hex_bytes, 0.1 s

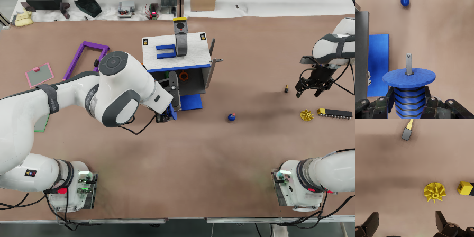R 624 802 410, 0 92 -39, 100 2 5, 86. L -51 674 276, 25 97 3, 11 0 -99, 45. Camera 935, -1 94 35, 100 1 0

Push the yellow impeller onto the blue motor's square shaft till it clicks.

80684484F7FE7DC7FC005800800800800800800F32
